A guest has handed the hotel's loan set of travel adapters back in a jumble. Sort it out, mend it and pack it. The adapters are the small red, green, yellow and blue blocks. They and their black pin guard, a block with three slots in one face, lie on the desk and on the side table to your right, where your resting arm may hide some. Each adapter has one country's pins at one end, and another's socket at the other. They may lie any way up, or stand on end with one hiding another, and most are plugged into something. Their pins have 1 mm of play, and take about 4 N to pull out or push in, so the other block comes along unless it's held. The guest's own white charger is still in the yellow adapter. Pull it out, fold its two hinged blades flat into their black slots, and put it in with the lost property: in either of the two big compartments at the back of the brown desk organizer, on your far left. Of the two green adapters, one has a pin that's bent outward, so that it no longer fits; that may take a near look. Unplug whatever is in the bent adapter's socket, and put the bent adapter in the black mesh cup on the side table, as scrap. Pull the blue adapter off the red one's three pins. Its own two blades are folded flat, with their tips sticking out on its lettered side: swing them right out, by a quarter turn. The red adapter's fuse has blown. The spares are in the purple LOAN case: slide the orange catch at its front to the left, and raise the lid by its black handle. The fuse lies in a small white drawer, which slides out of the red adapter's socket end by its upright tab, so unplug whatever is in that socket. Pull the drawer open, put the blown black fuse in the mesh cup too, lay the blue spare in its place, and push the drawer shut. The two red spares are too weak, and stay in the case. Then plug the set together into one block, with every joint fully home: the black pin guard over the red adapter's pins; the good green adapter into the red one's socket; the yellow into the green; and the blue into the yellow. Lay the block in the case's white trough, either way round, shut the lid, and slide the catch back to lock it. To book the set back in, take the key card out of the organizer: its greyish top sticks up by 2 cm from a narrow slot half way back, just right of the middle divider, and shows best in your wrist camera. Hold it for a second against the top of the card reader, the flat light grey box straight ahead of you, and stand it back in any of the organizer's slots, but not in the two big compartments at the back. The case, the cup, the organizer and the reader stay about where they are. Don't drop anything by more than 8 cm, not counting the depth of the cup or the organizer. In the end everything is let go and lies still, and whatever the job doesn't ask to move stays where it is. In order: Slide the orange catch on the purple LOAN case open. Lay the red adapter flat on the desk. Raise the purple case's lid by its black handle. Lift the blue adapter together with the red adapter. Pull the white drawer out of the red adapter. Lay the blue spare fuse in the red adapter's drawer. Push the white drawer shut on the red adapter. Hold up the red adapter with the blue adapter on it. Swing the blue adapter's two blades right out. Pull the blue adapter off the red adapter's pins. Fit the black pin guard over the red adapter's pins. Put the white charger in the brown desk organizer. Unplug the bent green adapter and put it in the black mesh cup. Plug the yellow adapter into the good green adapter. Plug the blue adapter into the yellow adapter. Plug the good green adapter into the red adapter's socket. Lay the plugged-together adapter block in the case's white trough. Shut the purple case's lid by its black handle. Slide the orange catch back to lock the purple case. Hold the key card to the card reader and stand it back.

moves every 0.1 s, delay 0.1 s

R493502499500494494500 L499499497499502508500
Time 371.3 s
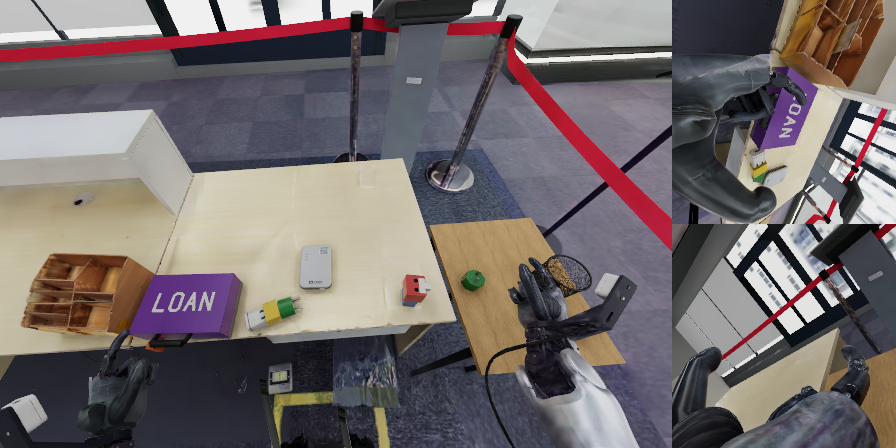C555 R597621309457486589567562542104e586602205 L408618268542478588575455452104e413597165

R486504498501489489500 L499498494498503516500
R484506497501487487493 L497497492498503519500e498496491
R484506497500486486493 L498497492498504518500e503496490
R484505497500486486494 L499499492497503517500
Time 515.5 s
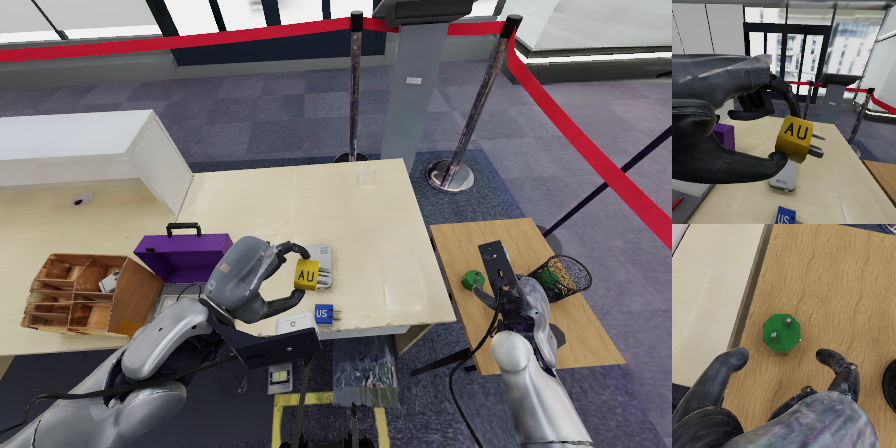C555 R588641306485586548596500529063e570603209 L484591291561570537493551414044e404592221

L500499498499491493490e516514480
Re479500502 L501499497499492492490e520514478
Re477499502 L501500497499490490490
R497501499 L500500497499491492490
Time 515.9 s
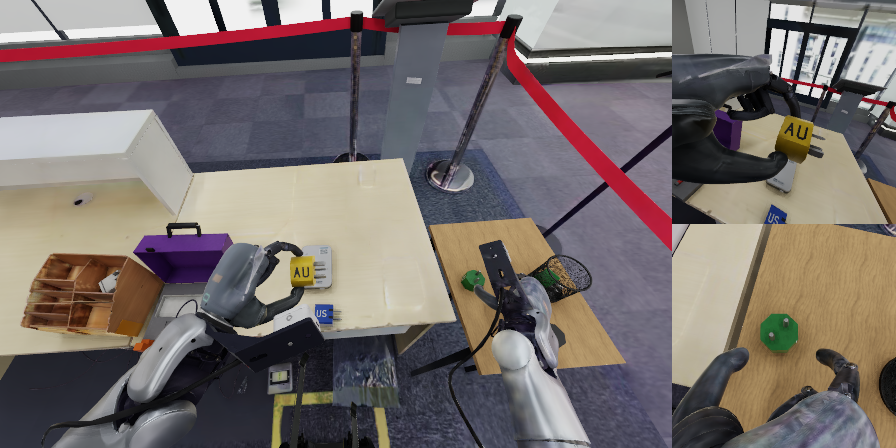C555 R588641306485586548596500529063e567603209 L483589291563563546512551415044e409597214

L501501498498496497490
Le508504493
Le506503494
L502501498
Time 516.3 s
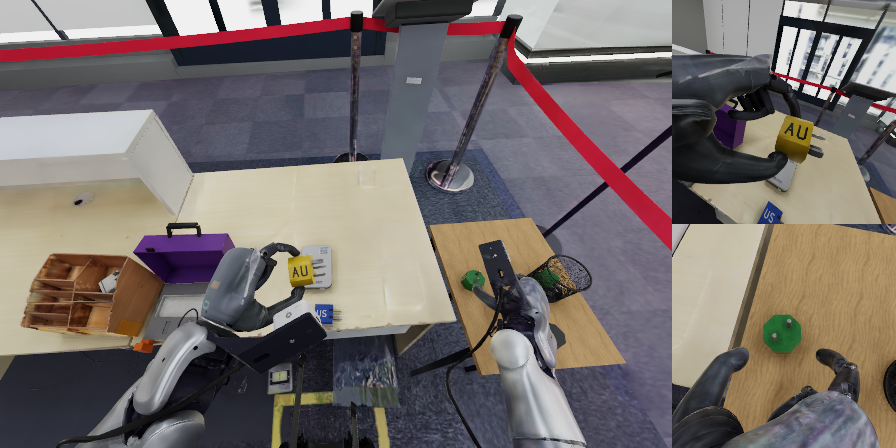C555 R588641306485587548596500529063e565603209 L483589291563562548516550415043e412598211

L501501498
hold
hold
hold
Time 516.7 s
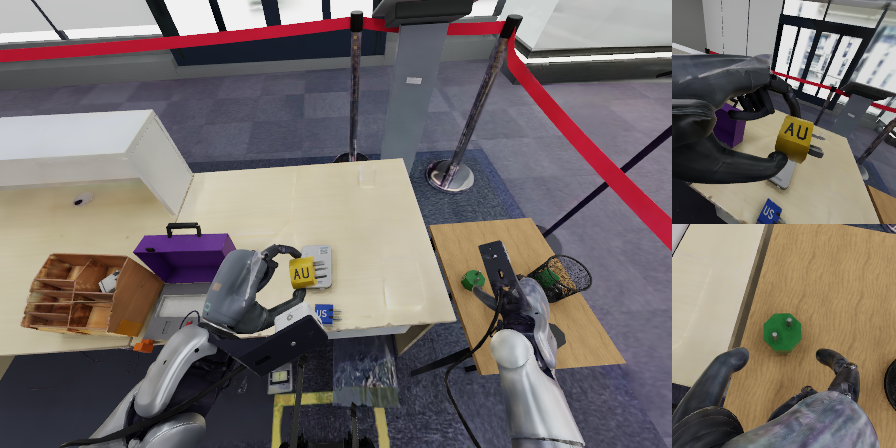C555 R588641306485587548596500529063e565603210 L483589290563562547516549415043e413599210

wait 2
R498510506
R496519511
R496516509
R497512508
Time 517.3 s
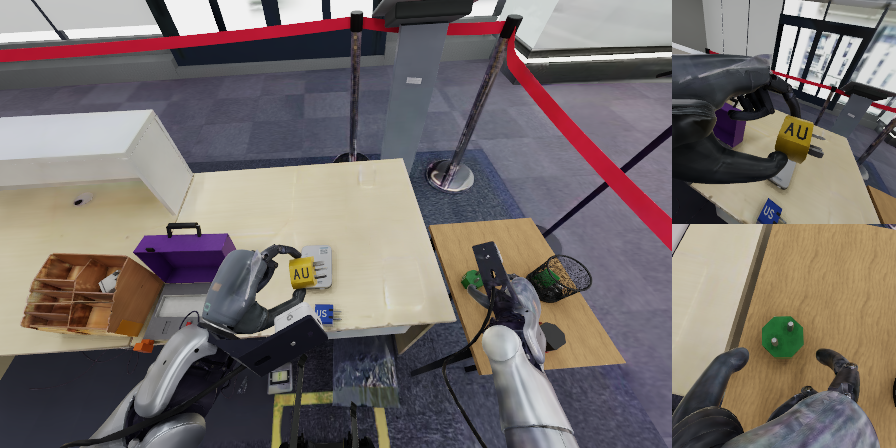C555 R587645309485587548596500529063e565602213 L483589290563562547516549415043e413599210

R498512507
R498511507
R500506504
R500504503
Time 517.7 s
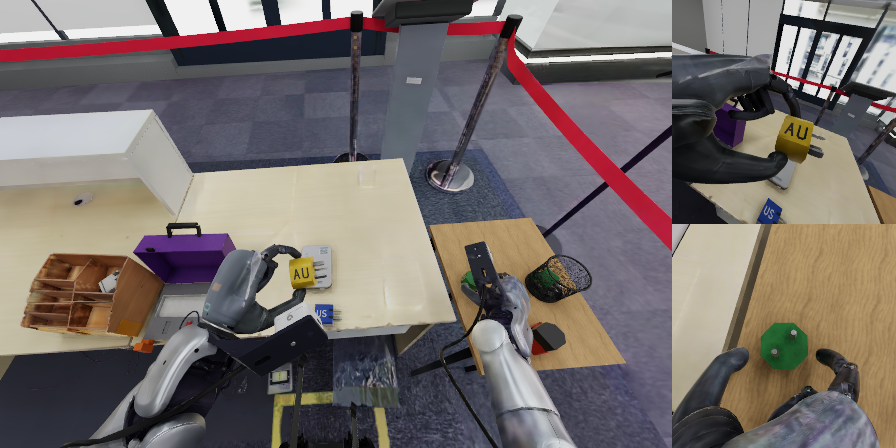C555 R586650311485587548596500530063e564601218 L483589290563562547516549415043e413599210

R501505503
R500506503
R501505503
R501505503
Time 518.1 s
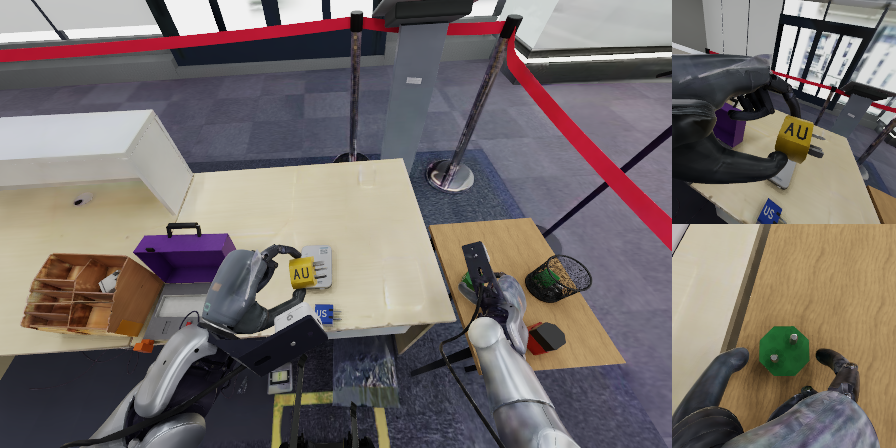C555 R586652312485587548596500530063e564600220 L483589290563562547516549415043e413599210

R501505503
R501504502
R501502501500500499491
R501501500500500499491
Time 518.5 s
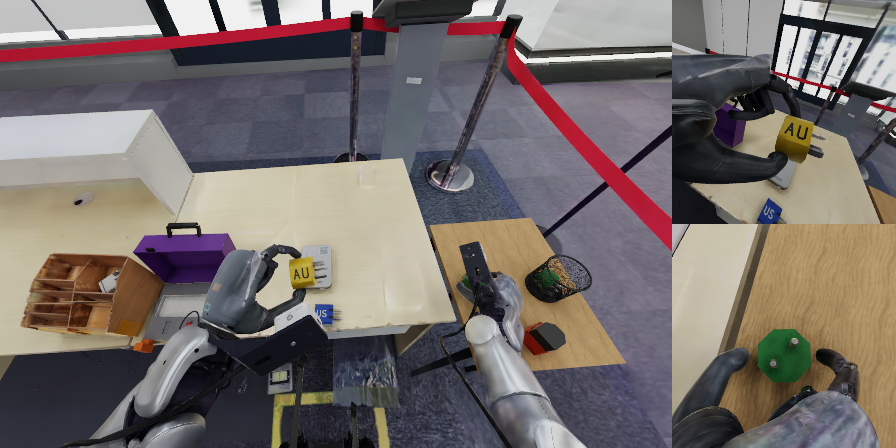C555 R586654314485587548596500529062e565599222 L483589290563562547516549415043e413599210

R501500500500500500481
R501500500500500500481
R501500500500500500481
R501500500500500500481
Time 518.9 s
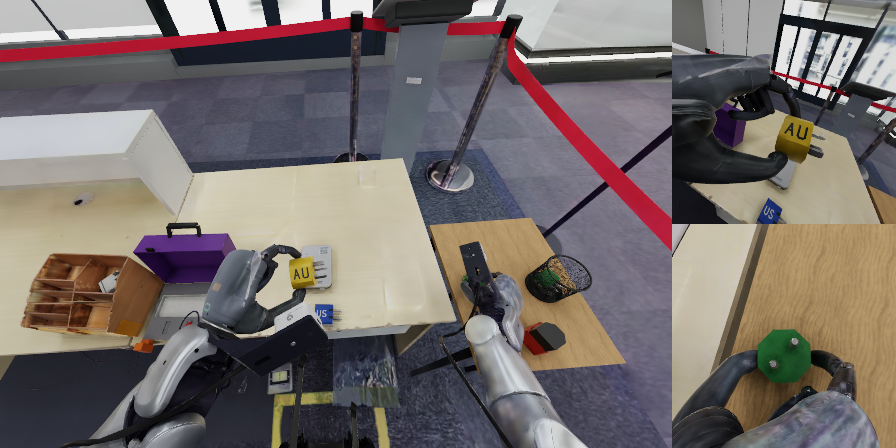C555 R586654314485587548596500530042e565599223 L483589290563562547516549415043e413599210

R500500500500500500491
R500500500500500500491
R500500500500500500491
hold
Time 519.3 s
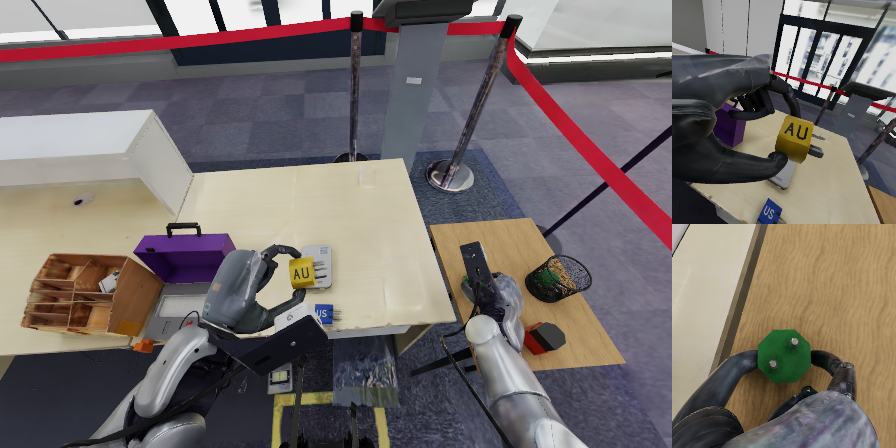C555 R586654314485587548596500529042e565600222 L483589290563562547516549415043e413599210

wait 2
R499485499
R498470499 L500501500
R497472499501499500490 L499501500
R486480495503495506490 L499501499500499500490e510505489
R475481492505492512490 L498502499e513505486
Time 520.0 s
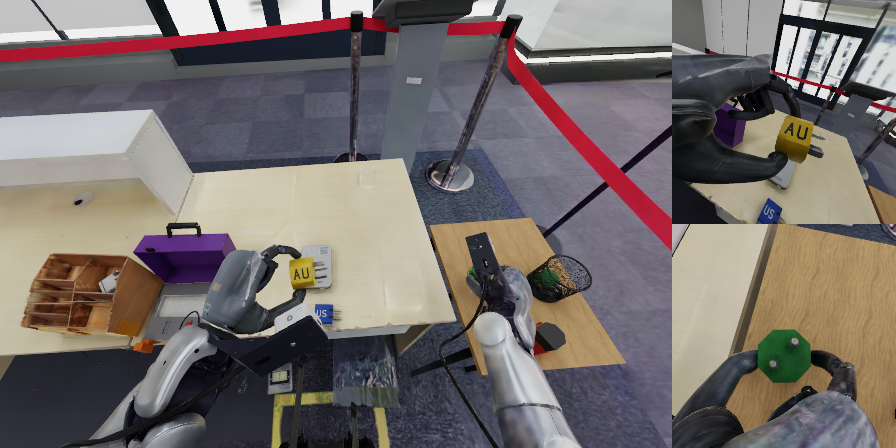C555 R584642314481585549595503532042e564601217 L482589291562562549516551415043e413599209

R483490494503495507490 L503502496
R483491494503495507490 L501502498
R474486493505492512490
R481490494504494509490 Le507502493
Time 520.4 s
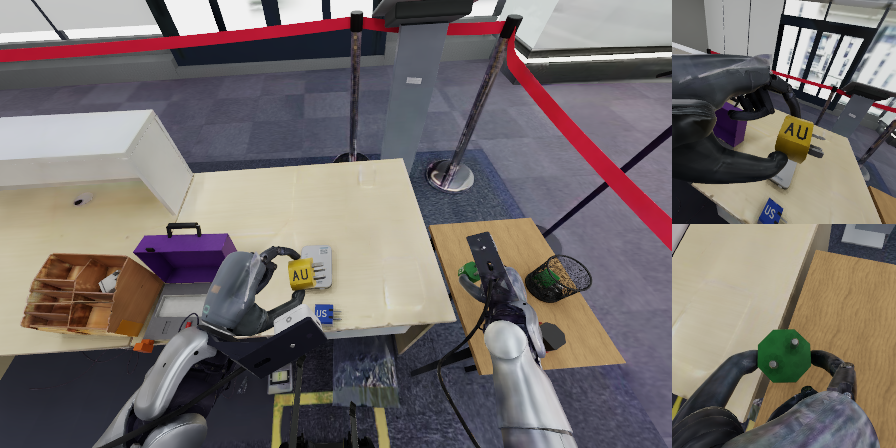C555 R574636311463577552589514543042e562603211 L483590290562562548517549415043e416600206

R482491493503494509490 L499501499501499499490e508503491
R474486492505492512490 L501502497
R482490494504495508490 L499502499
R482491494503495509490 L497502500
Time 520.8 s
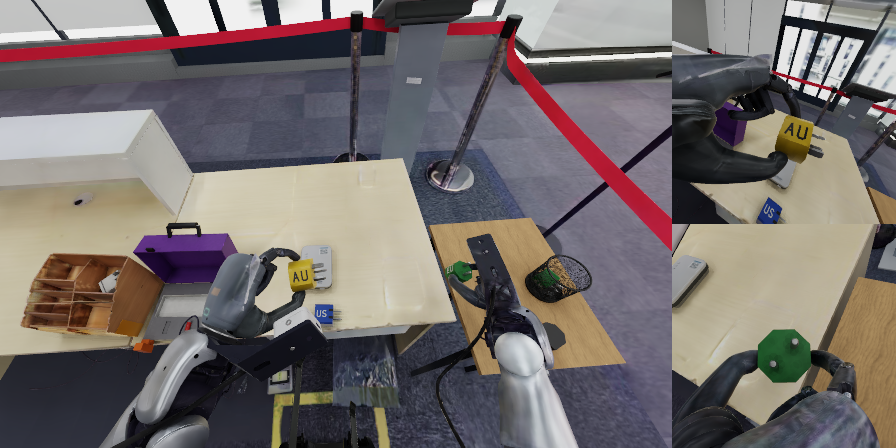C555 R567632309450570552583522551042e561603207 L483590289563561549518550415043e418601205

R474485493505492512490 L497502500
R482490494504495508490 L498501500e509502492
R482491494503494509490e505501491 L498501500e510502491
R474485493505491513490e507502491 L500501498500499499490
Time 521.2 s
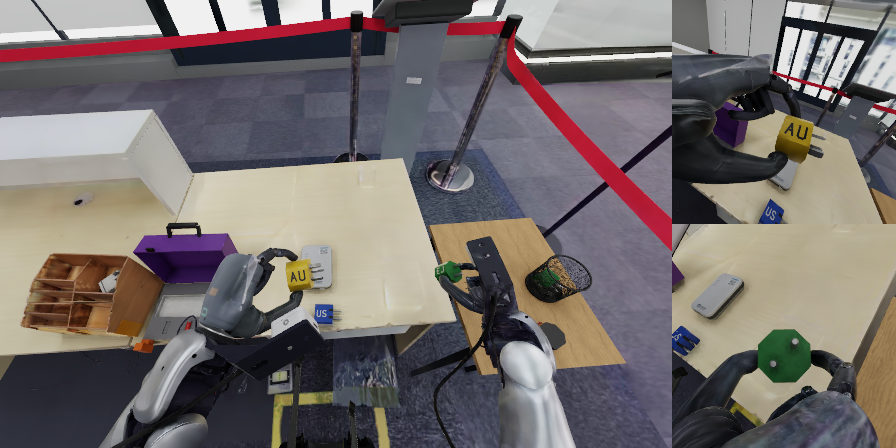C555 R557627307434556550573532560042e559603203 L482591289563561549518550415043e418601203

R483491494504494507490
R482491494503495507490 L498501500
R474485493505492512490 L498501500
R480489495504494509490e508501495
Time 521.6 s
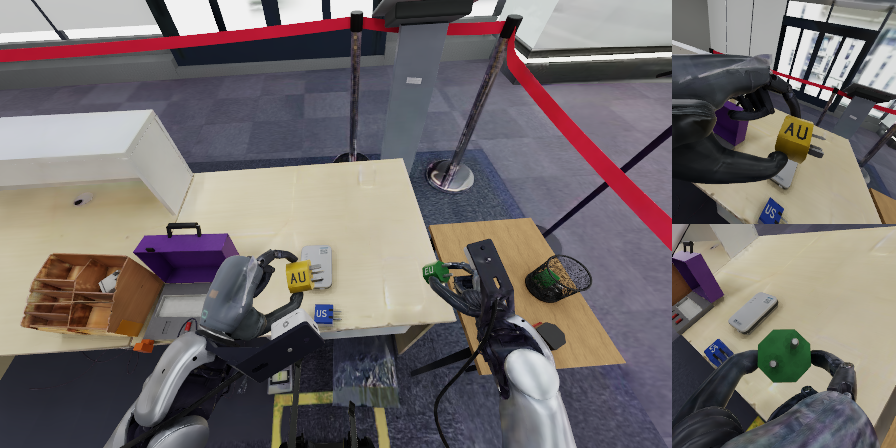C555 R548621304422542545561537570042e561604201 L482591289563560549518550415043e419601202

R482491494503494508490e510501495 L498501500
R476487492505491511490 L498501499500499500490
R482490495504494508490 L498501499
R481490495503495508490 L499501499
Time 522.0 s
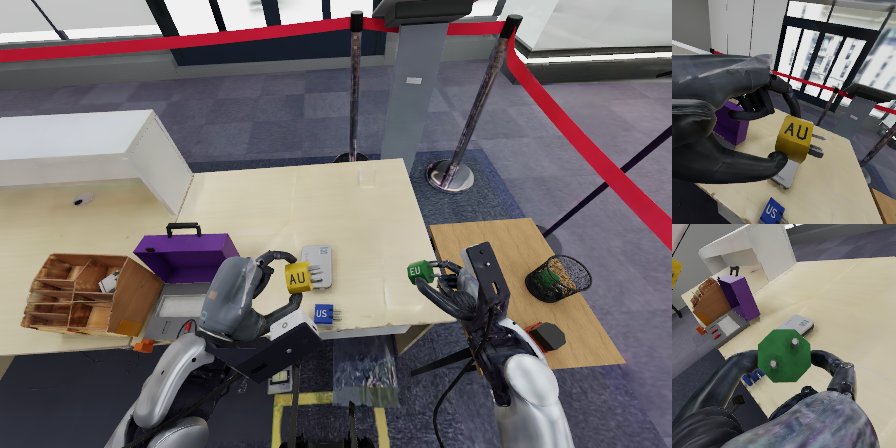C555 R540616302413529540549540577042e562604199 L482591289562561550519550415043e419602202

R473485493505492512490e504500499 L498501500
R480490494504494509490e508501499
R483492494503494508490 L499501499500499500490e504501495
R475486493505492512490 L499502499e504501495
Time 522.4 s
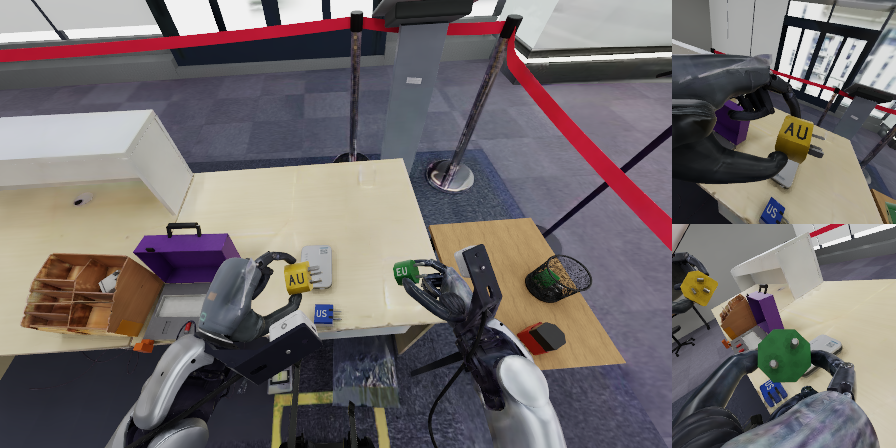C555 R531611300407513533535542584042e563604199 L481591289562560550520550416043e420602201

R480490496504494508490 L500502499
R480489496504494508490e503500505 L499501499
R474484494505492513490e503500506 L498502499
R482490496504494508490 L498501500
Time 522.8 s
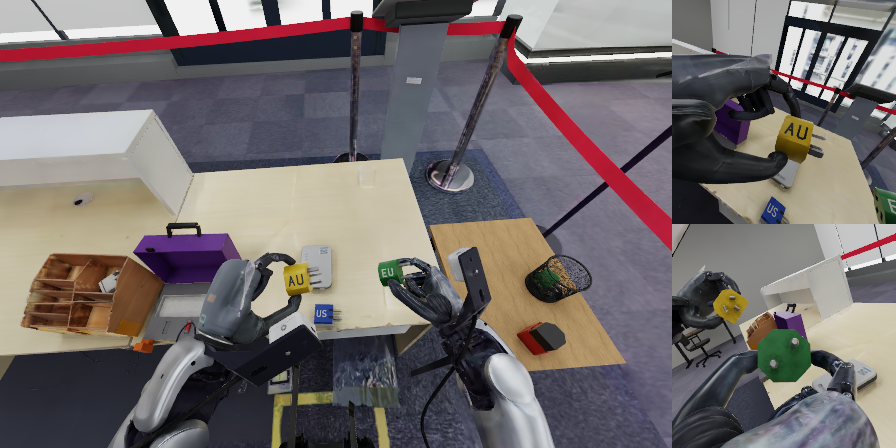C555 R523606298403498525522541589042e562604200 L481592288562560550520550416043e420602200

R481489496504494508490 L498501500500499500490
R474484494505491512490 L498501500
R480488496504494509490 L498501500
R483490497504495508490e502499509 L498501500
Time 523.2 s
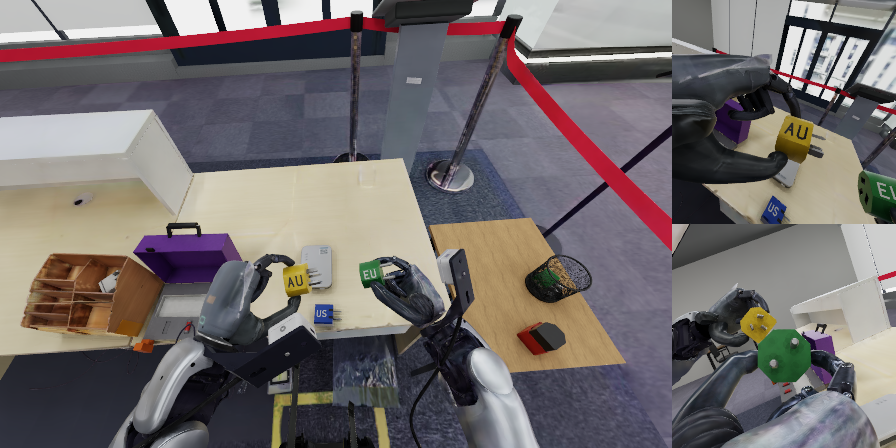C555 R514601295402483514507537593042e561604203 L481592288562560550520550416043e420602199

R479488495504493509490e503499510 L498501500501499501490
R480489496504493507490 L499501499
R489493498502497505490
R491494498502498505490
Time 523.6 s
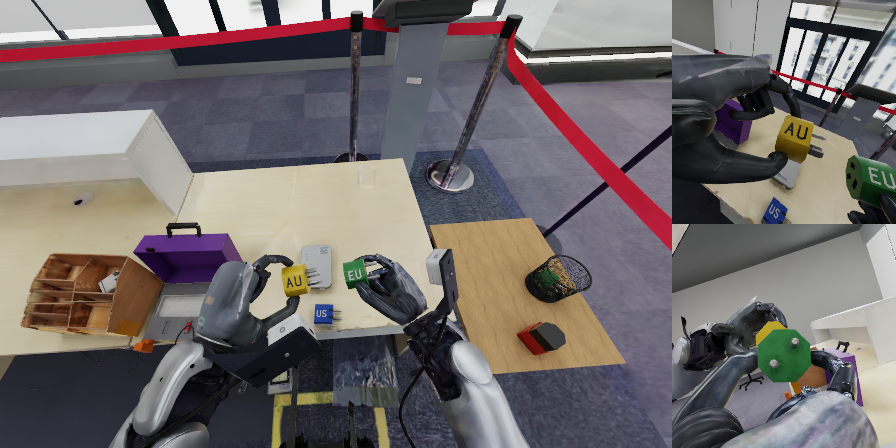C555 R507597294404471505495532595042e560603207 L480592288561560551521550416043e420602199

R490494498502497505490e502499507
R489493498502496504490e504499509 L499501499
R492495498502497503490 L499501499500499500490
R494496499502498503490
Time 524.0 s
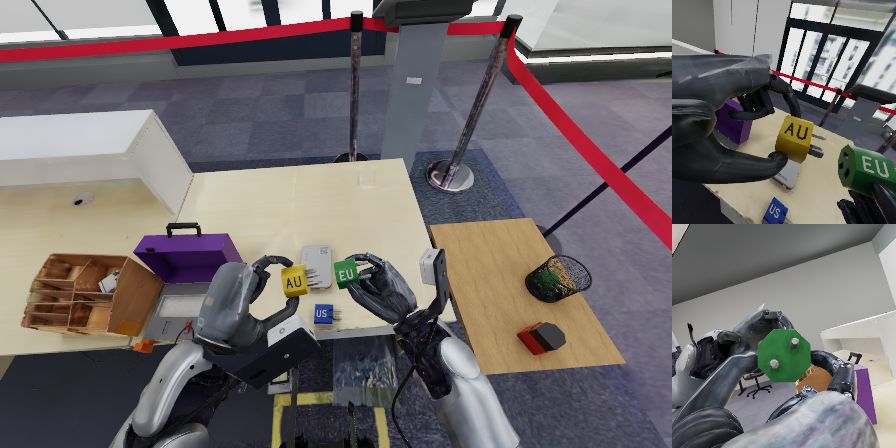C555 R503595293406466501490530595042e560603209 L480593288561560551521550416043e420602199

R494497499501498502490
R495496499501499502490
R495496499501499502490
R494497499501498502490e505499507
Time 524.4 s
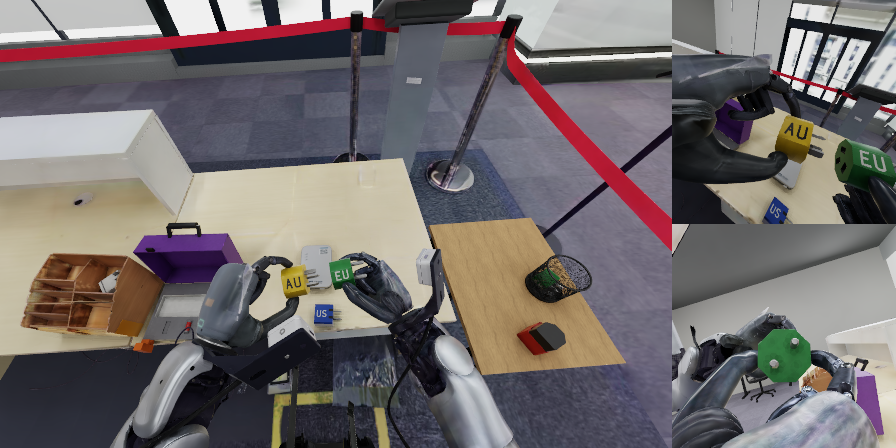C555 R501594292407463498487528595042e560602210 L480593288561560552521550416043e420602198

R495497499501498503490e507499507
R498499500
hold
hold
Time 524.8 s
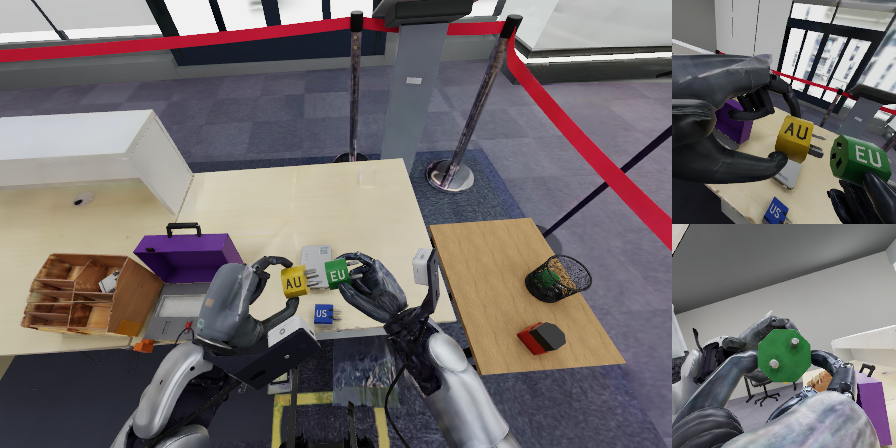C555 R500593292408461496485526595042e560602212 L480593288561560552521550416043e420602198

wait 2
L502500500
L504500499501499500490
L505500499
L505502499
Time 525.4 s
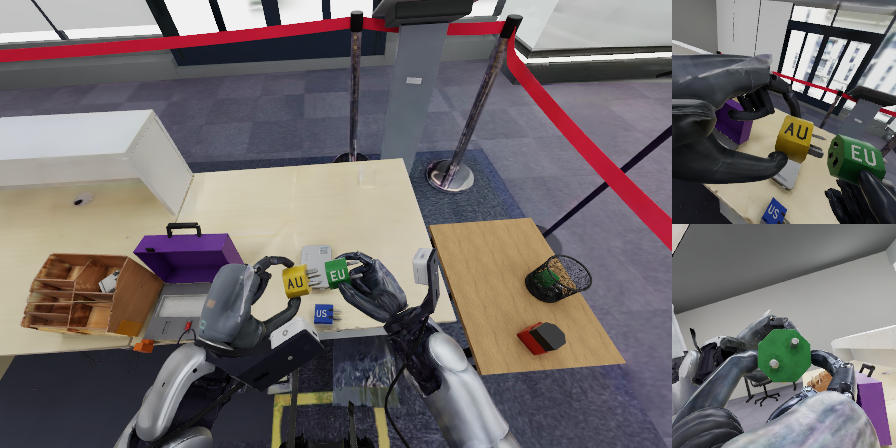C555 R500593292408461496485526595042e560602212 L481592287560560553522551417043e421602198

L504501500
L505501501
L505500501
L505500502
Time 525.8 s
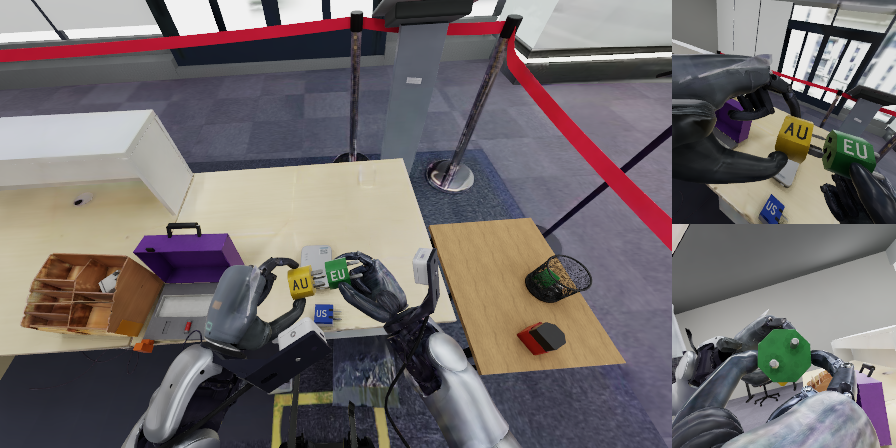C555 R500593292408461496485526595042e560602212 L483593287560560553522551417043e423602198

L505500502
L505499502
L505499502
L505500501
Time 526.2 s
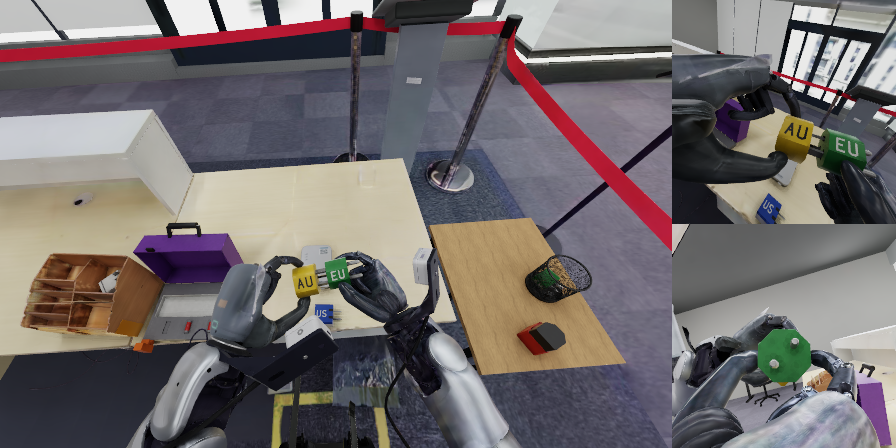C555 R500593292408460496485526595042e560602212 L485592288560560553522551417043e424602199

L505500501
L506500501
L506500501
L506500501
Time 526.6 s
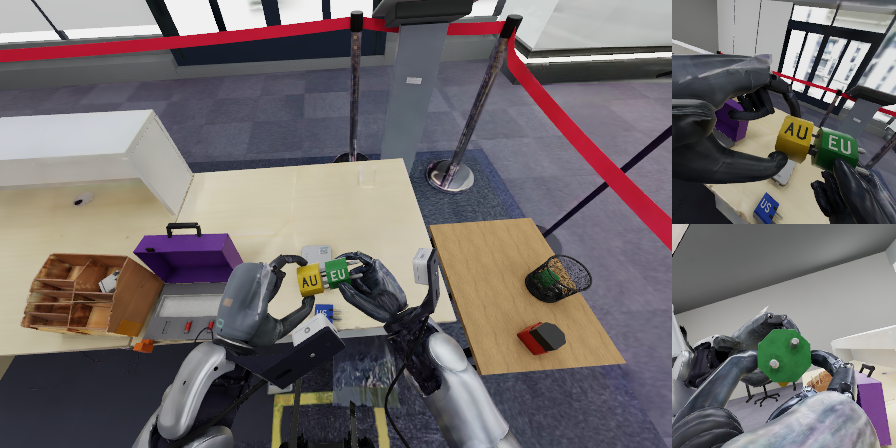C555 R500593292408460496485526595042e560602212 L486592288560560553523551417043e426602200

L506499501
L507499501
L507500501
L506500501
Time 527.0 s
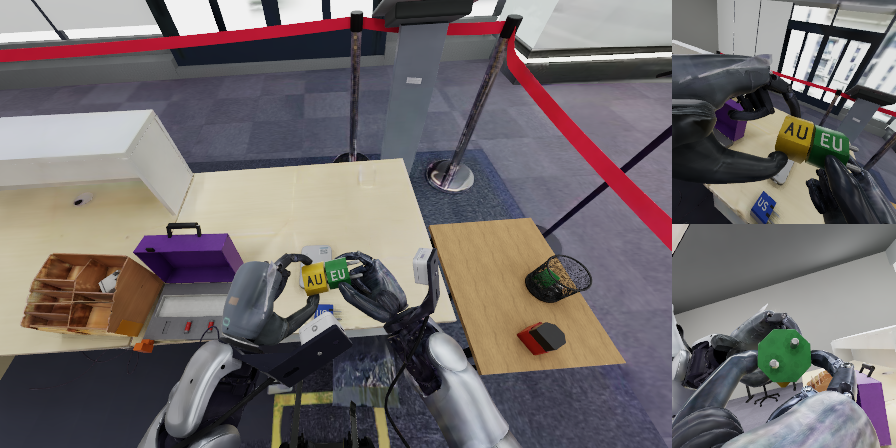C555 R500593292408460496485526595042e561602212 L489592289560560553523551417043e427602200

L506500501
L507499501
R498500498 L508499501
R497500498 L500500500500500500490
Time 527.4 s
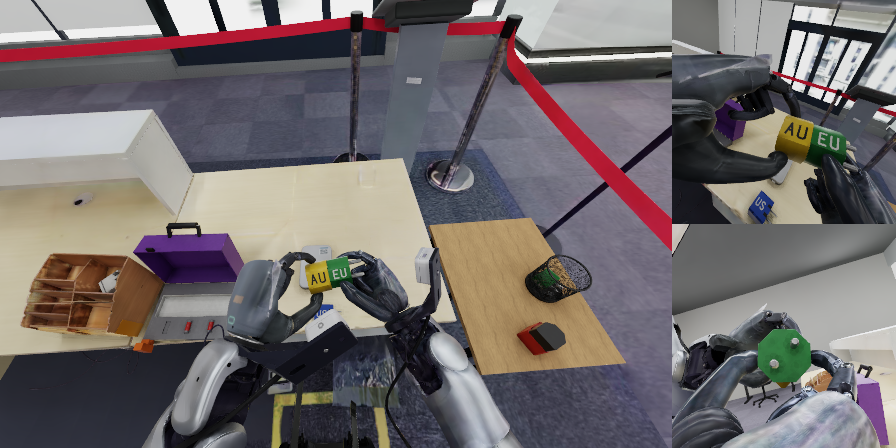C555 R501593293408460498486527595042e561602212 L490592289559560554523551417043e428602201

R496500497 L500500500
R496500497
R497500497
R497500497
R497500497 L501500500500500500526
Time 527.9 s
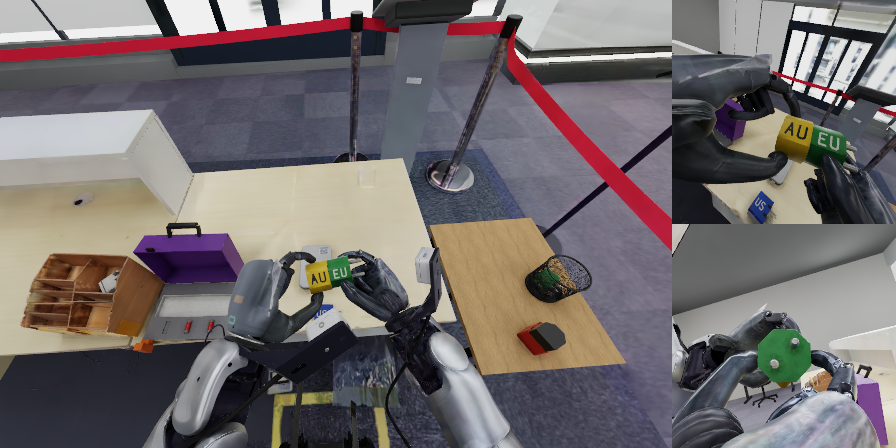C555 R501593293408460497486526595042e561602212 L490592289559560554523551417043e428602201

R497500497 L501500500500500500526
R497500498 L501501500500500500515
hold
hold
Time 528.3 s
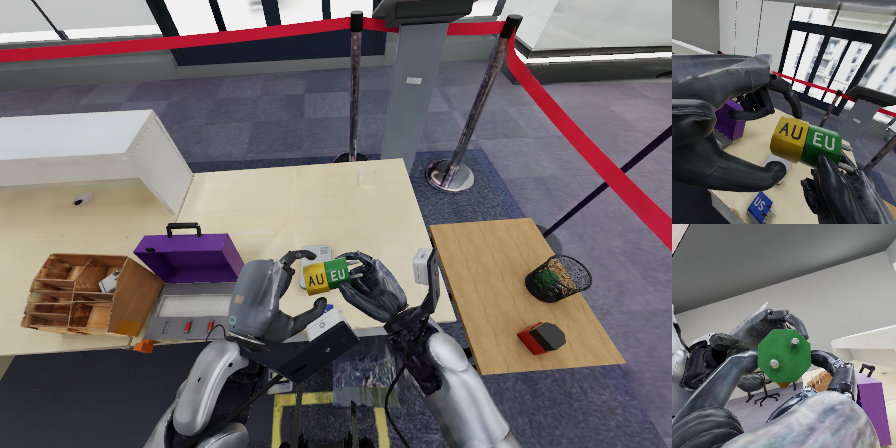C555 R500593292408461496485526595042e561602212 L490592289559560554523551417061e428602201

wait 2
L491491492
L482482484
L481485486
R514506499 L488510495495502502500
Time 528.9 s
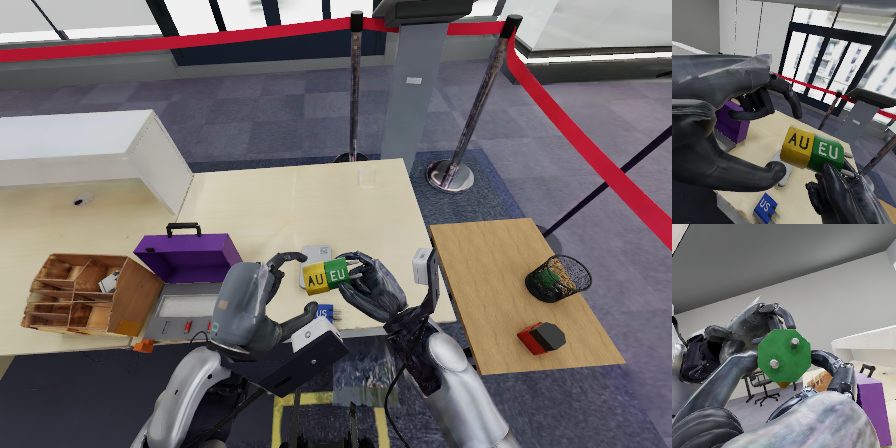C555 R500593292408461496485526595042e561602212 L486587286560559554523551418061e426602199

R528511499 L493529501490503504500
R533514501 L495532503490503504500e498500499
R531513500 L496531504491503504505e499500501
R532513500 L498535504490504504505
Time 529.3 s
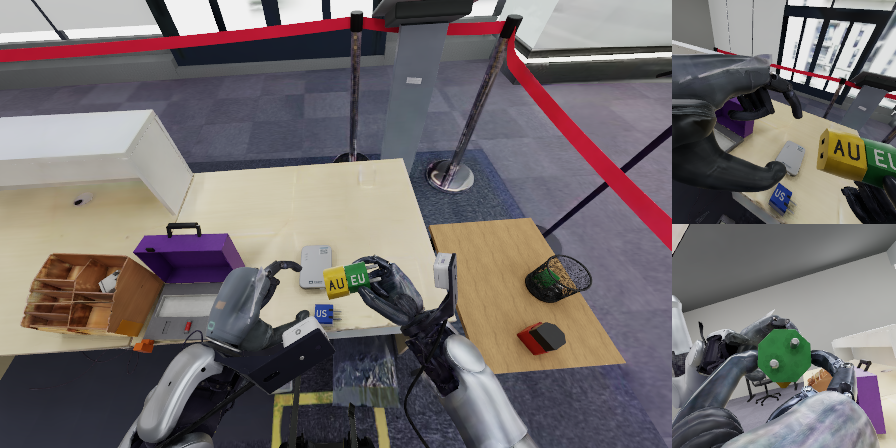C555 R510597291408460496484526595042e567603211 L483598286559569542517541410062e423602198

R533513500 L497536506490504504500
R521508501 L496520505494502502500
R520508501 L497520504494502502500
R527510500 L497529505491503503500
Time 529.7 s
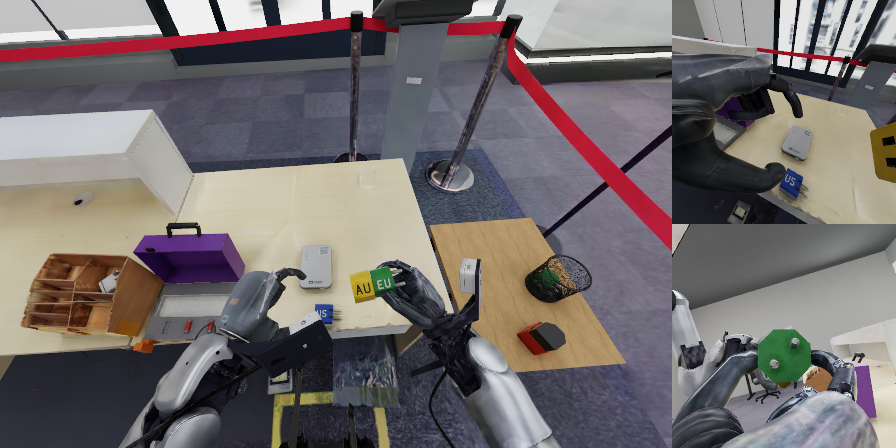C555 R520601291408460495484526595042e573603210 L483609287558575531511531406063e422602201

R534513500 L496536506489503505500
R533513500 L496535507490503505500
R533512500 L496534507490504504500
R531510501 L497531507491503503500
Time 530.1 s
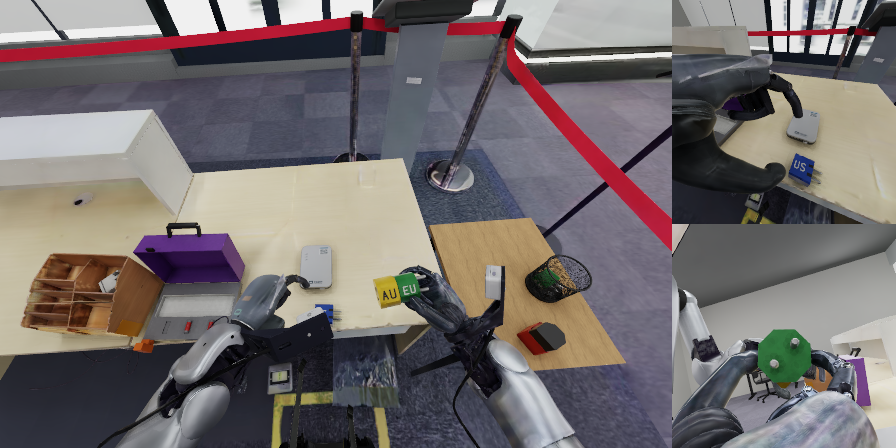C555 R532606290408460496484527595042e579602211 L481625289554582516505516401064e422601205

R521506502 L498519506495502502500
R509502502e497501500 L499514504496502502500
R503499502e492502499 L499515504495502502500
L499515503495501501500
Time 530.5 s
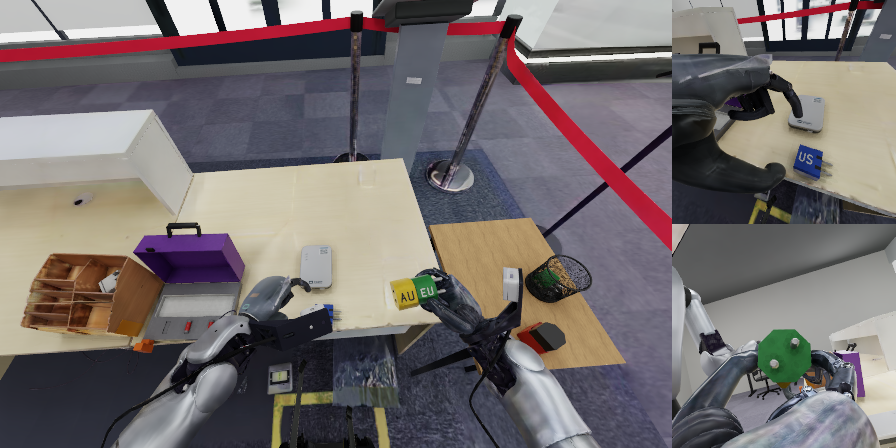C555 R538608291408461496484526595042e581602211 L481633291552585507501508400064e422600209

L499512503496501501500e497497511
L499509503497501501500e496497510
L496507505498500502500
L498506503
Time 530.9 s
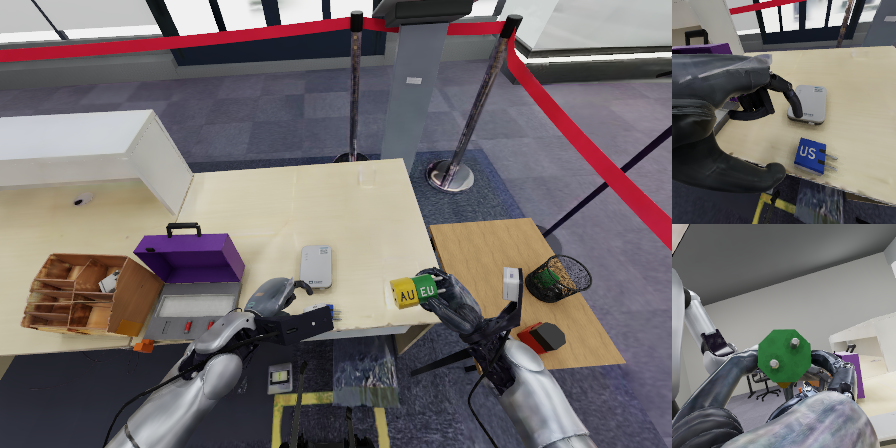C555 R538607291408461496485526595042e579602211 L480638291551586503500503400064e422599212

Re493502498 L500505501498501500500
Re492502498 L500504501
L500504502
L500504502499500501500
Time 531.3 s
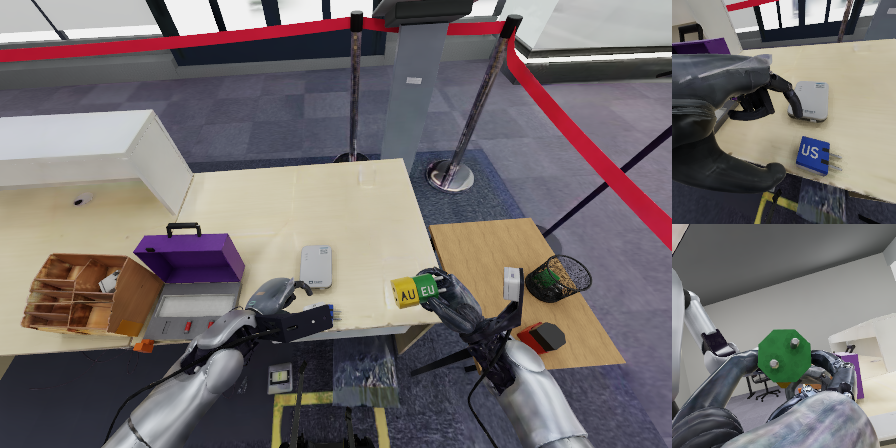C555 R538607291408460496485526595042e578602211 L480640292550586501499501400064e422599213

L500503501
hold
hold
hold
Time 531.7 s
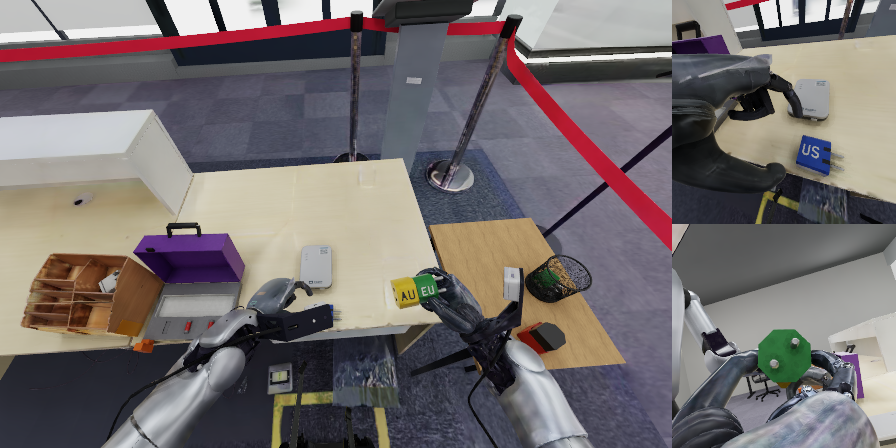C555 R538607291408460496485526595042e578602211 L480641292550587500499500400064e422598214

hold
hold
L506510501499501499500
L510519500
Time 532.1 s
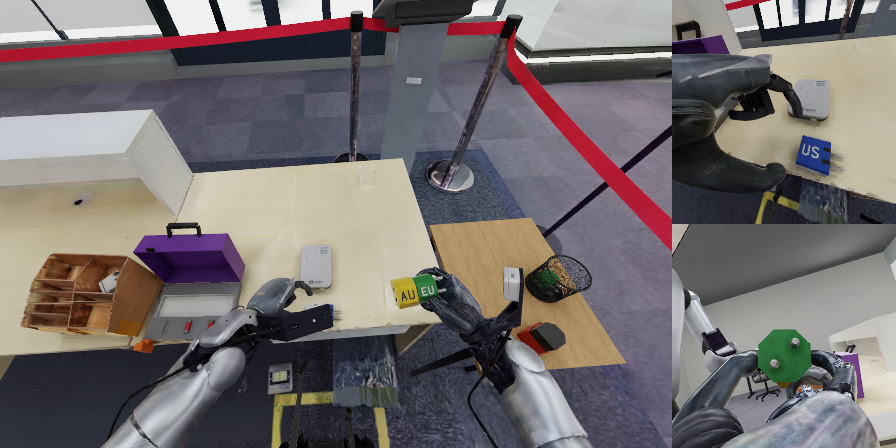C555 R538607291408460496485526595042e578602211 L481642292550586499499500400064e423598215

L509515500
L509511500
L508511501
L508510500
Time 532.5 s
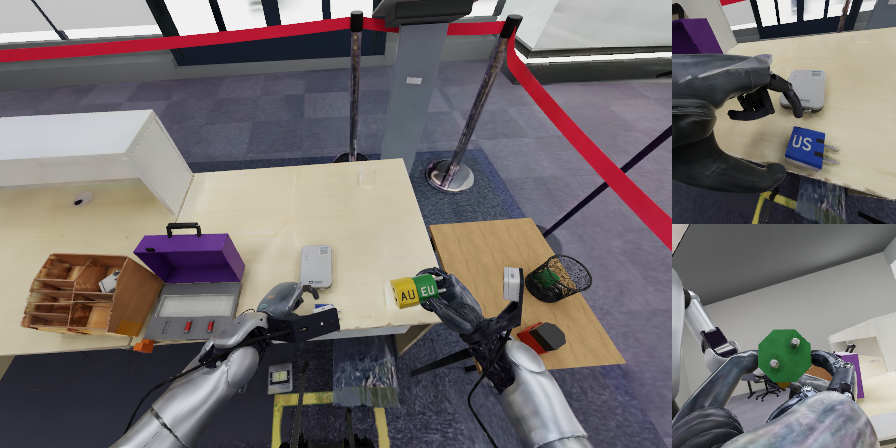C555 R538607291408460496485526595042e578602211 L484649292550586499498499400064e427597217

L505505500
L504504500e499497506
L503505500e499497507
L499505503
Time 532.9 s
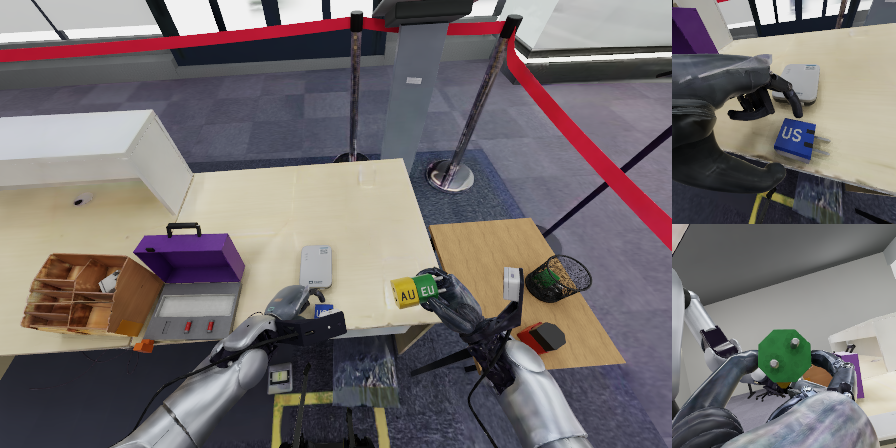C555 R538607291408460496485526595042e578602211 L487651292551586498498499400064e429596219

L501504501
L503504500
L503504500
L503504500
